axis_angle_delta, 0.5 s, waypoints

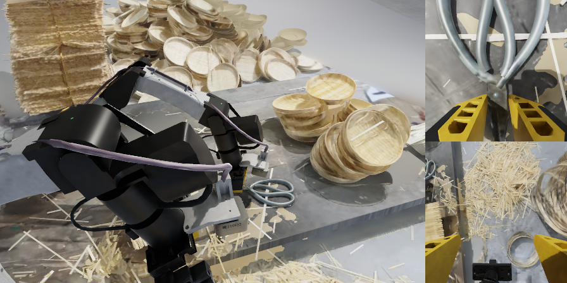R 273 -352 303, 47 2 -88, -1 -100 -3, 94. L 488 97 13, 26 -14 -96, -46 -89 0, 27. Camera 210 -687 738, 20 80 -57, 97 -24 0

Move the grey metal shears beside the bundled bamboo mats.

left position: 0.0 0.4 4.3; rotation: 0.20 0.09 0.98 1.5; gripper: 0.0
